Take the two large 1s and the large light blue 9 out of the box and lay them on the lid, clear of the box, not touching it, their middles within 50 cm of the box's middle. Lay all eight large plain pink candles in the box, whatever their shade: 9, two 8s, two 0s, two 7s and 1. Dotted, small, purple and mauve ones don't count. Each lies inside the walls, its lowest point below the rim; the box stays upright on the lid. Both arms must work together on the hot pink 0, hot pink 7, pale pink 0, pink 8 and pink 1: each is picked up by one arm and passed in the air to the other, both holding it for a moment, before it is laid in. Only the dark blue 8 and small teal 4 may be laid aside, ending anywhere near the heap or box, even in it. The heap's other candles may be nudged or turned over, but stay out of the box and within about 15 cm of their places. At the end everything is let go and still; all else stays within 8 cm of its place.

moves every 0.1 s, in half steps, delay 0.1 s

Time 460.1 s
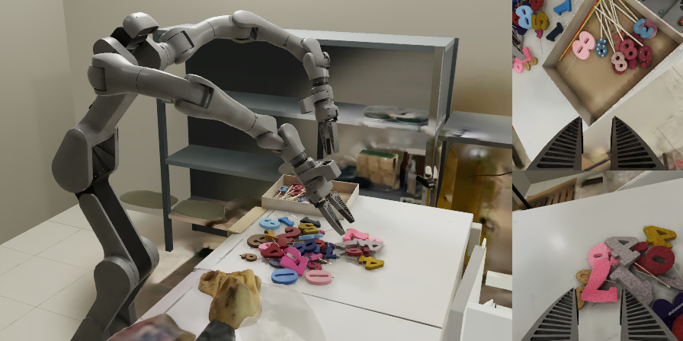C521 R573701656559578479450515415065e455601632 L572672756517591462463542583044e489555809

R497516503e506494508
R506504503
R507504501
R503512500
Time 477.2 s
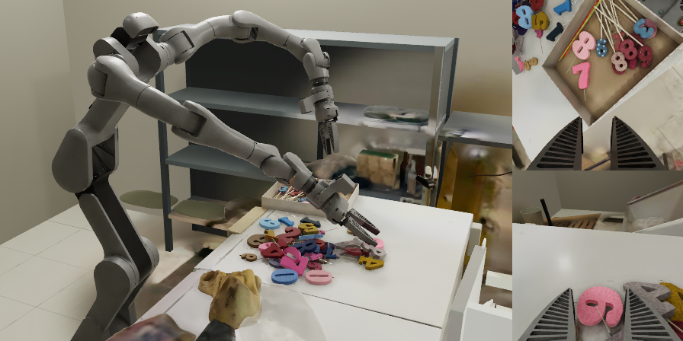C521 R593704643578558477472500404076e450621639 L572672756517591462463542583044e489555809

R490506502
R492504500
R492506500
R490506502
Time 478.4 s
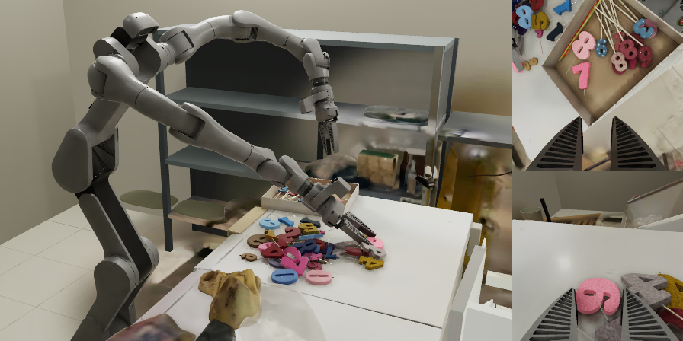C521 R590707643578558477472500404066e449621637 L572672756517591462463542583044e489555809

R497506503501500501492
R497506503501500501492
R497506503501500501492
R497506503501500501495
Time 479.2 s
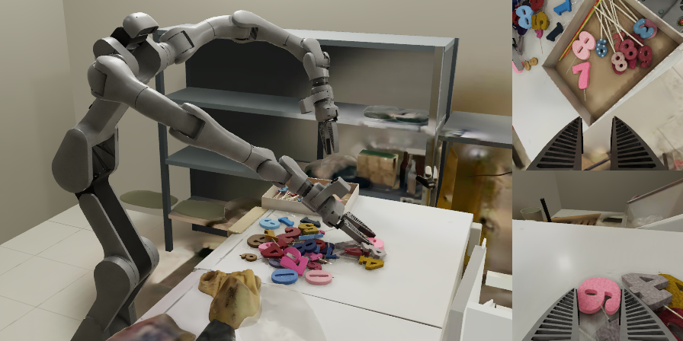C521 R590707643578558477472500404062e449622637 L572672756517591462463542583044e489555809

R496506502
R496506502
R497504503
R497504503
R497506503
R496506504
R496504502
R496504502
R500496503
R504488501
R510474498
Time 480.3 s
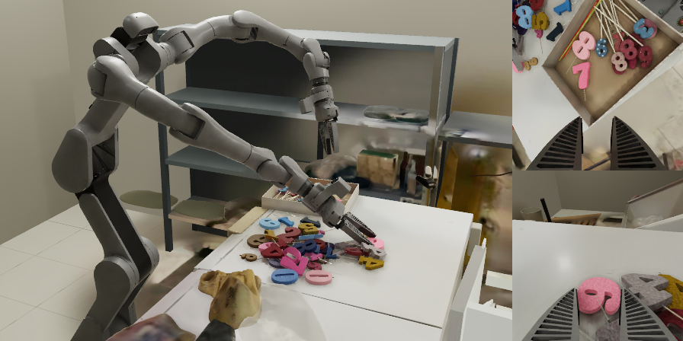C521 R590707643578558477473500404062e449621637 L572672756517591462463542583044e489555809

R515460498
R513444498
R506436500
R500426500
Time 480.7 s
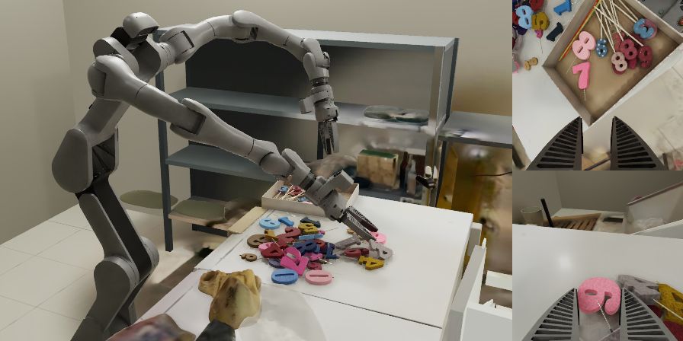C521 R591700643578559478473499404062e450617635 L572672756517591462463542583044e489555809

R496422502
R499446501e495482479
R503474500e497500494
hold
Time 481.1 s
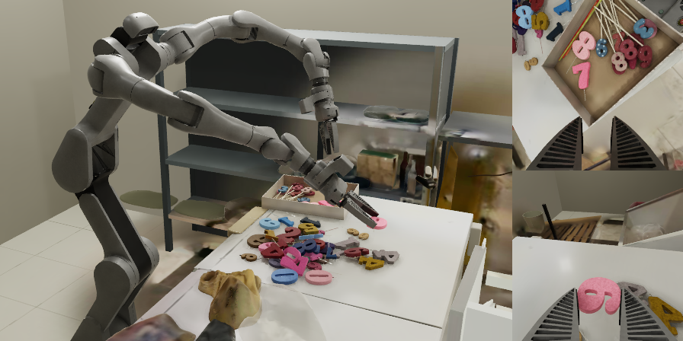C521 R591689643578558478472500404062e450612629 L572672756517591462463542583044e489555809

hold
R501496501
R501496501
R501496501
R501496501
R501496501
hold
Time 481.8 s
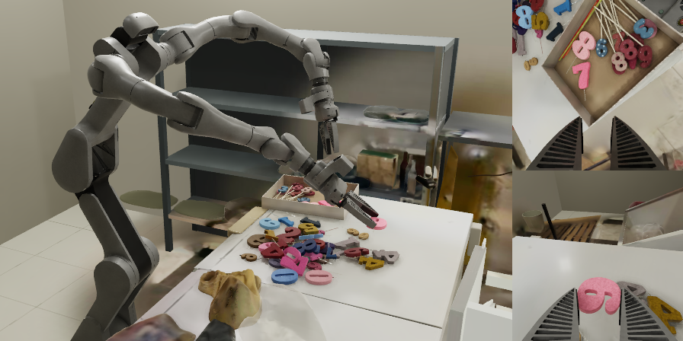C521 R591689643578559478472500404062e449612629 L572672756517591462463542583044e489555809

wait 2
R493500531499496501500
R486500560500490503500
R484498577500488503500
R491494549500492500500
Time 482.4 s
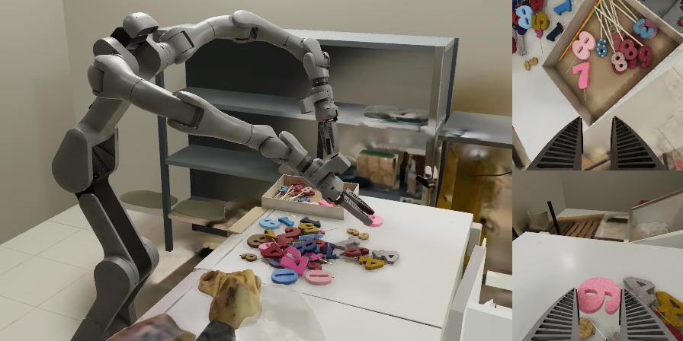C521 R589690651578560481476500403062e449612629 L572672756517591462463542583044e489555809

R492494550500492500500
R488496560500490503500
R485496573500488503500
R488496551500492503500e502506507
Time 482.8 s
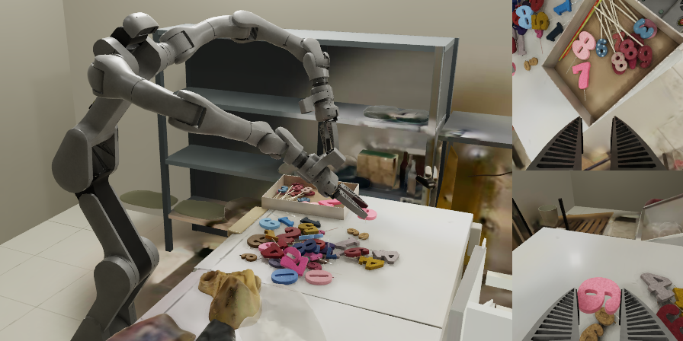C521 R586689662578561486482500402062e450611630 L572672756517591462463542583044e489555809

R488498551500492503500e502508510
R483504563500490503500
R479506576500488503500
R488502554501492501500
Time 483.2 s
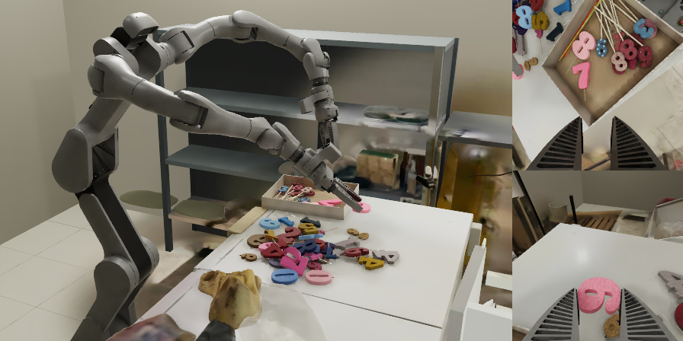C521 R584689673578562491488500401062e451612632 L572672756517591462463542583044e489555809

R487502553500492503500
R484502564500490503500
R482502579502488504500
R490500553500492503500
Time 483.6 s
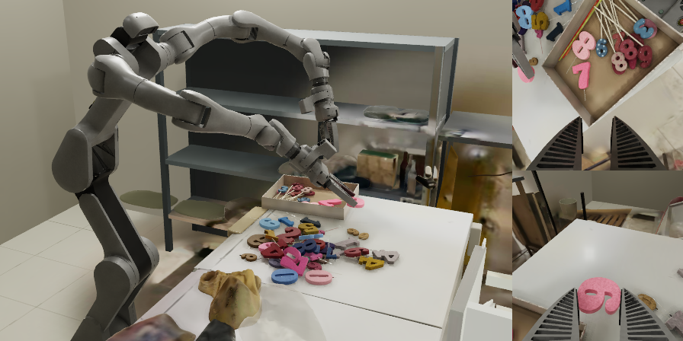C521 R581689685577563496495499400062e452612634 L572672756517591462463542583044e489555809

R488502554501492501500
R484502564503492503500
R481504577502490504500
R485506554500492503500
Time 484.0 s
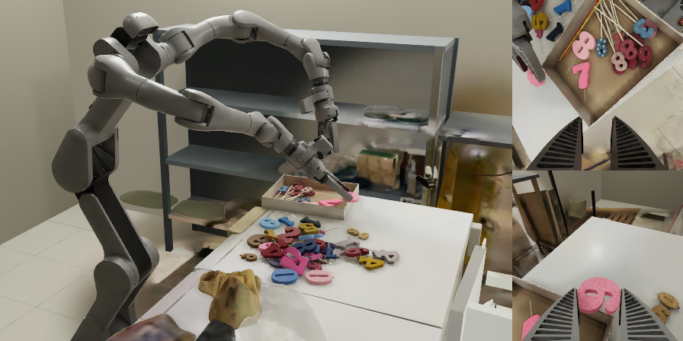C521 R579689697577564500501500400062e454612638 L572672756517591462463542583044e489555809

R485508554500492503500
R483510563502490504500
R479512573502488504500
R487508550502494504500
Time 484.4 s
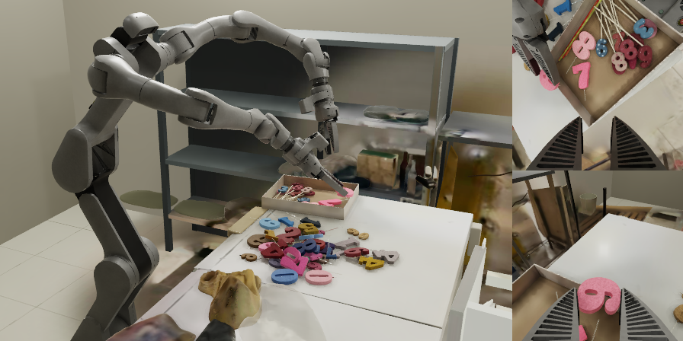C521 R576690709576565506508500400062e456612642 L572672756517591462463542583044e489555809

R485510552502494504500e504512525
R483510563502490504500e504514531
R479514573500488503500
R488508551500492503500
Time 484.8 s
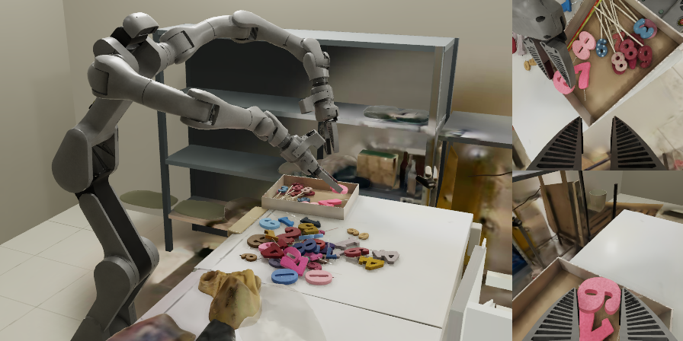C521 R573691718574567510512501401062e456614647 L572672756517591462463542583044e489555809

R488508554500492503500
R486510563502490504500
R482512573502490504500
R488510546501494501500
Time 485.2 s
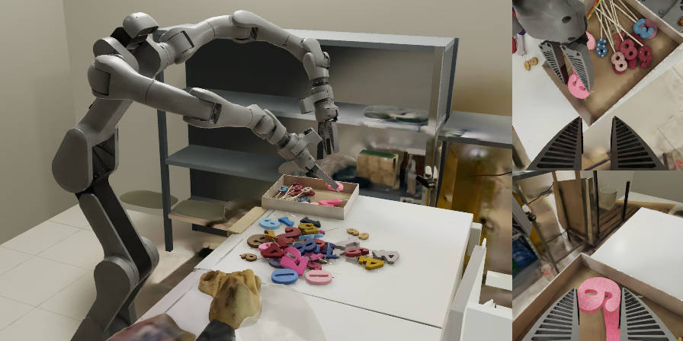C521 R570693731572568515520501402062e458615653 L572672756517591462463542583044e489555809

R487520535501496501500
R490528529500496503500
R493530529
R494522516
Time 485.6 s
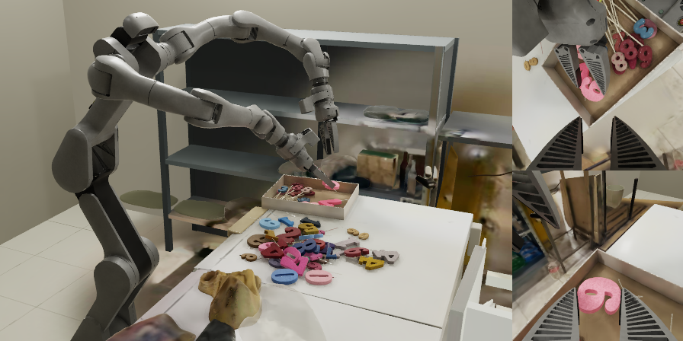C521 R569695739571569517522502403062e458616658 L572672756517591462463542583044e489555809

R495524506
R499526499500498500500
R499526499
R500522497
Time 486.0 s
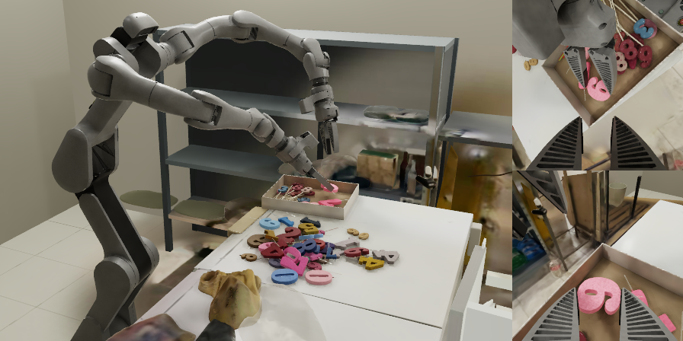C521 R568699740570569518524502403062e457618660 L572672756517591462463542583044e489555809

R500518497
R500518497
R501518499
R501518499
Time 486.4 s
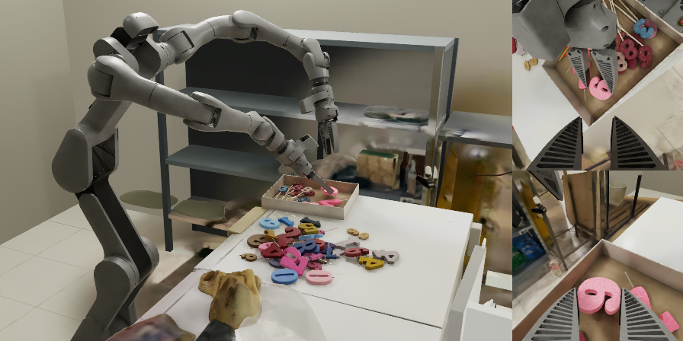C521 R568702740570569518524502403062e456619661 L572672756517591462463542583044e489555809

R500512500
R499508499500500500514
R500506497500500500511
R500504497500500500506
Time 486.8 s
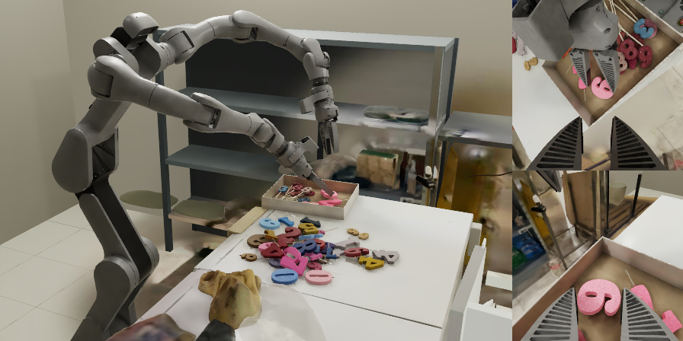C521 R568703740570569518524502403069e456620661 L572672756517591462463542583044e489555809

R500504497
R500504497e496510502
R500504497e496510502
R499506499
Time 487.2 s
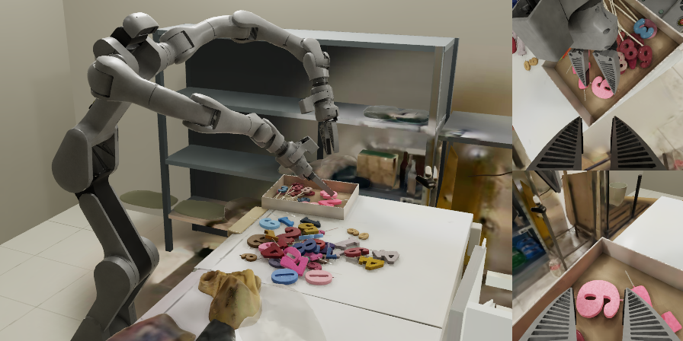C521 R568703740570569519524502403072e456621661 L572672756517591462463542583044e489555809

R499504499
hold
hold
R501484499
R501468499
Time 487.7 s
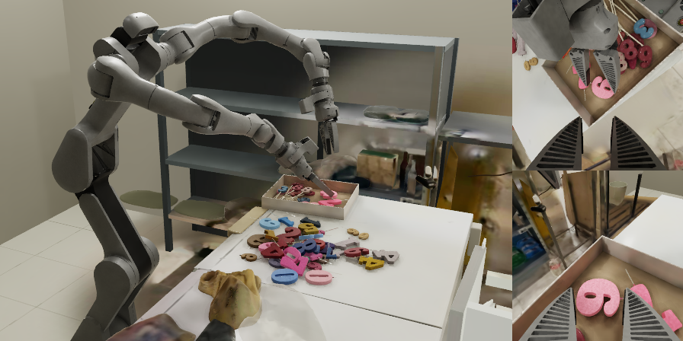C521 R568703740570569518524502403072e456621661 L572672756517591462463542583044e489555809

R501442493
R498428485501502501500
R495448458500508503500
R490476434500512506500
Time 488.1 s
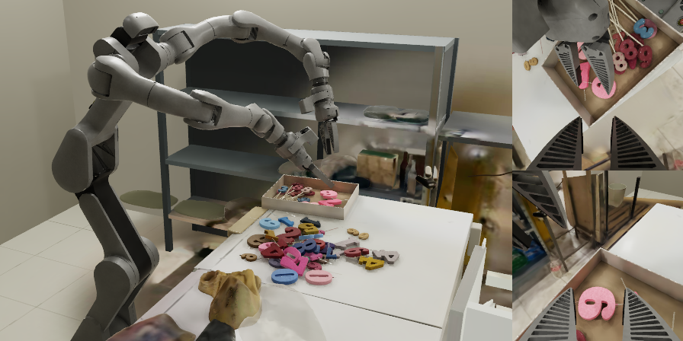C521 R567693738570569518522502403072e457617656 L572672756517591462463542583044e489555809

R487490428500512506500
R488490427500512506500
R487494426502514507500e487502452
R487494423503514506500e484502453
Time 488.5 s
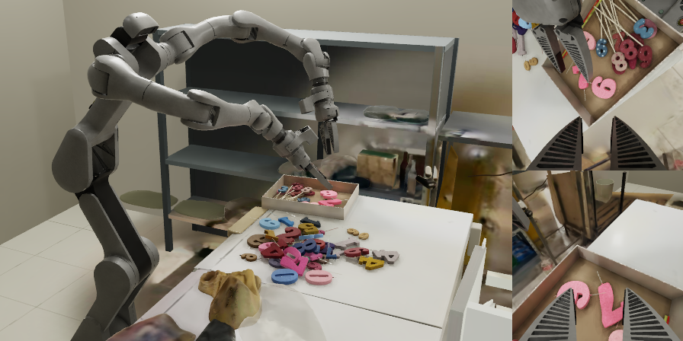C521 R565690724569572512514503401072e456615647 L572672756517591462463542583044e489555809

R486504450503508506500
R486504450502510507500
R486498438502512507500
R485494427502514507500
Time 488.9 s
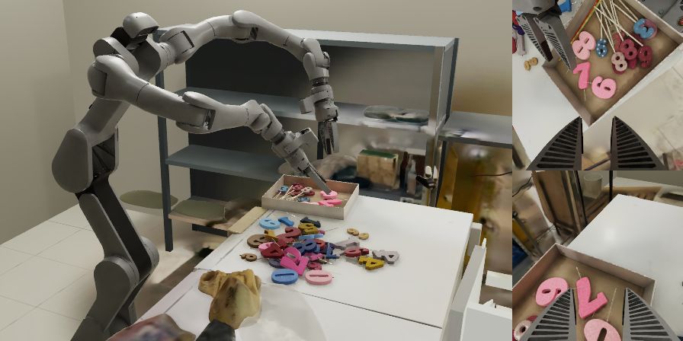C521 R562690713567574508507504400072e454615640 L572672756517591462463542583044e489555809

R491494451502510504500
R491494451502508504500e494476468
R487496440502512504500e491470459
R490494423502514504500
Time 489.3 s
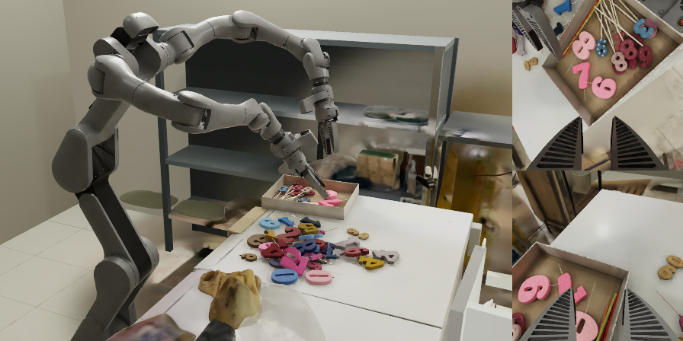C521 R560690702564577504500505400072e452612634 L572672756517591462463542583044e489555809

R493496448500510503500
R491500445502510504500
R484500437502512507500e487472467
R485496421502514507500e484466461
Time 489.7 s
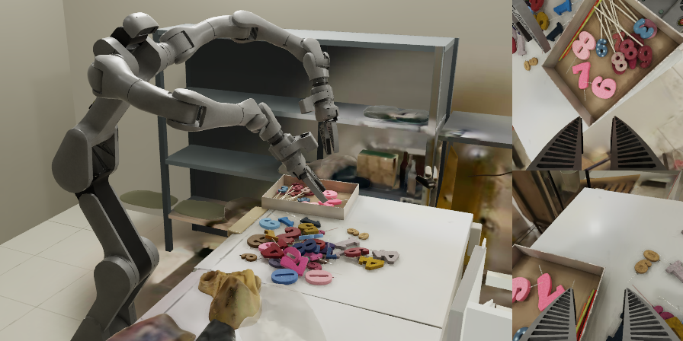C521 R557689690562578500493505400072e449609627 L572672756517591462463542583044e489555809

R495494449500510503500
R492498449500510503500
R483504436502512504500
R481504420500514506500e481466464
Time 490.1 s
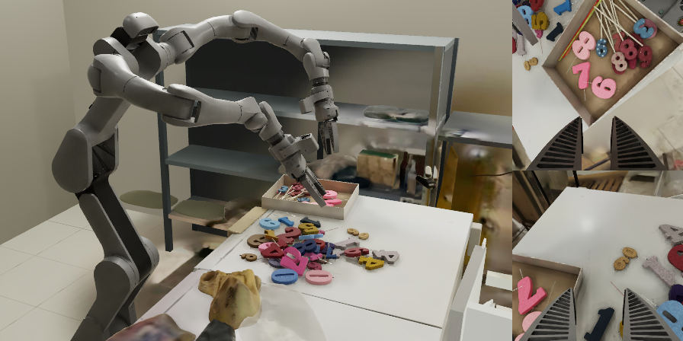C521 R556688679560580496486506401072e447605622 L572672756517591462463542583044e489555809

R486504447502510504500e492462476
R496490451501510501500
R490494437500514503500
R482504422500516506500
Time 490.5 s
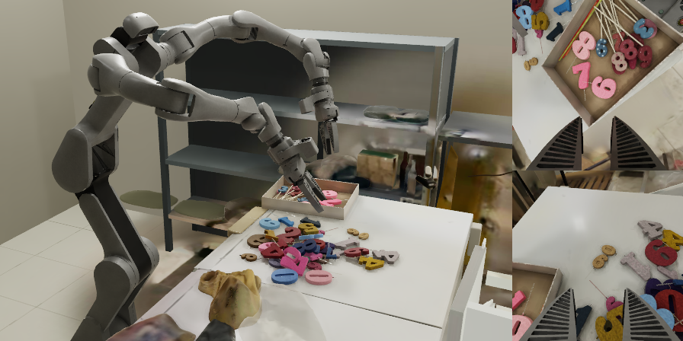C521 R553688668558581492479506402072e444600617 L572672756517591462463542583044e489555809

R486506447500510503500
R486506447500510503500e489468482
R483508436500512506500e488464481
R492492422500516503500
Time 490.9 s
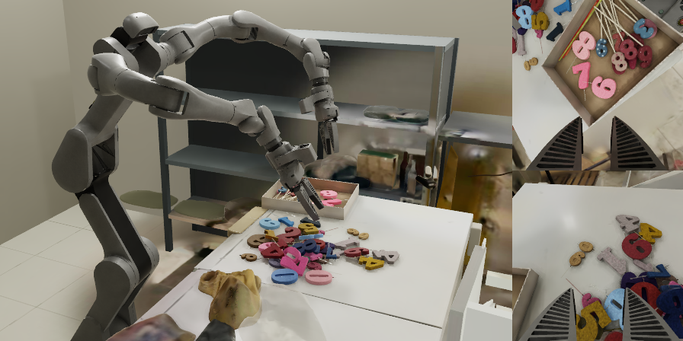C521 R550689656554583488471505404072e440598613 L572672756517591462463542583044e489555809

R495496446500512500500
R486506444500512503500
R483506433500514503500e485474484
R479508419499516504500e484470482
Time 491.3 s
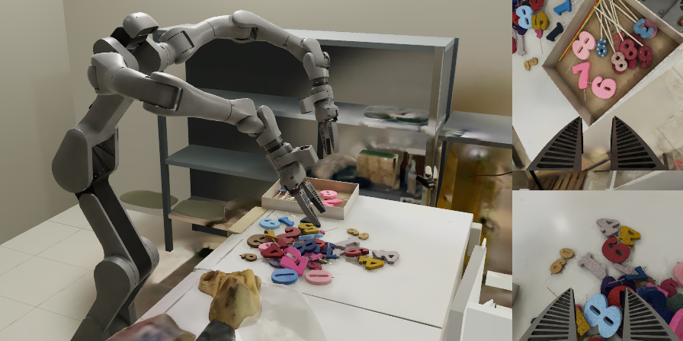C521 R548689645552584483464504407072e437595610 L572672756517591462463542583044e489555809

R496494448500510500500
R496496448500510500500
R486506433500514503500
R482506419500516506500e484480488
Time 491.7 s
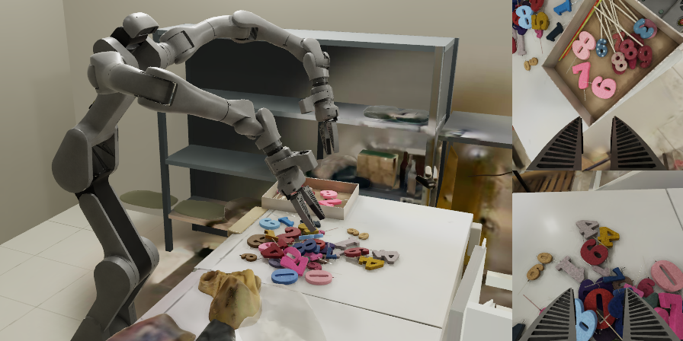C521 R547688634550584479457503410072e435591607 L572672756517591462463542583044e489555809

R485506445500512506500e493474493
R492498447499510501500
R490500437500512500500
R482504419500516503500
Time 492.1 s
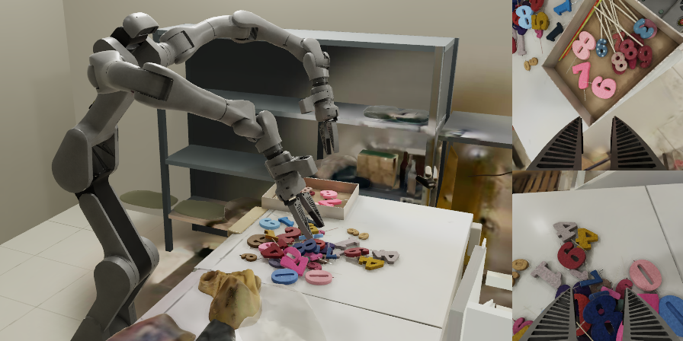C521 R544689624547585476452502412072e433589606 L572672756517591462463542583044e489555809

R486504444500512503500
R486508447500512503500
R482512434502514504500e494482495
R478514426500514506500e494480495
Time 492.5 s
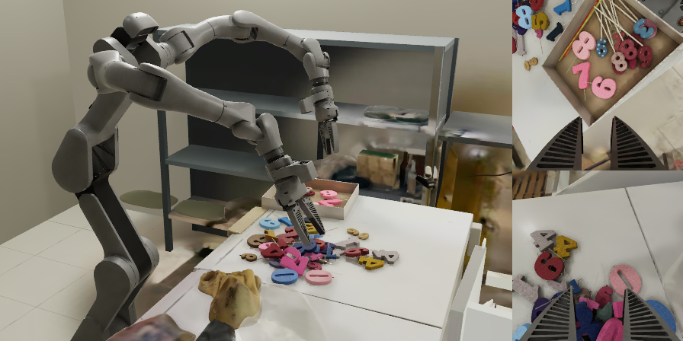C521 R541690610543586472443501418072e430589604 L572672756517591462463542583044e489555809

R496512439499510501500
R499524456500508500500
R491536465500506503500
R493536478
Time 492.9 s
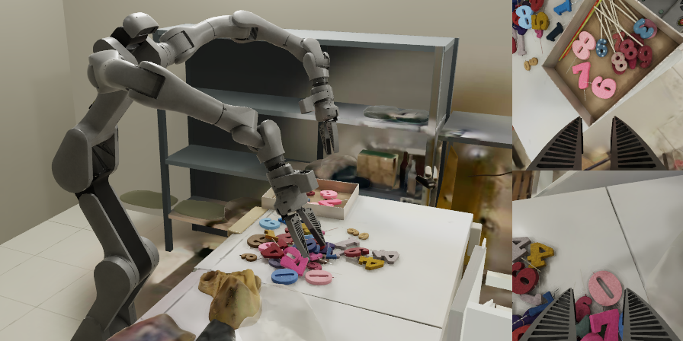C521 R541693600541586468438500421072e430588604 L572672756517591462463542583044e489555809

R497534489
R498532493e512500508
R497526492e512496508
R504512493
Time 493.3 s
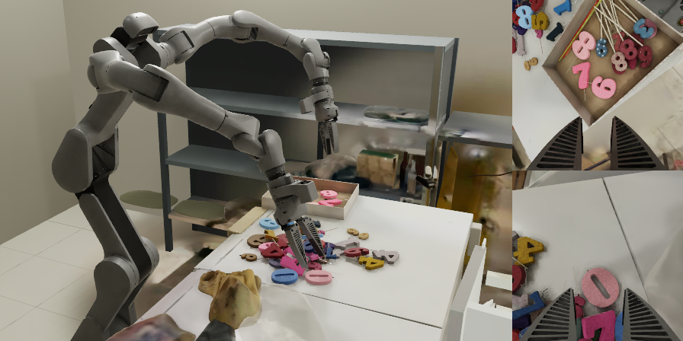C521 R540699598539586468438499421072e431589605 L572672756517591462463542583044e489555809

R505508494
R501514493
R498520493
R497518492
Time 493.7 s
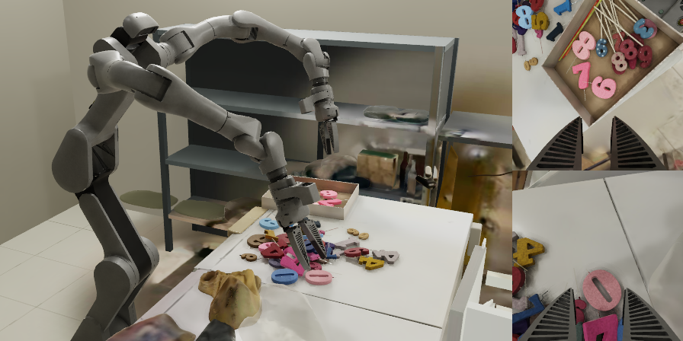C521 R542700597540586468438500421072e433590606 L572672756517591462463542583044e489555809

R495514493
R495508493
R495506493
R497506494
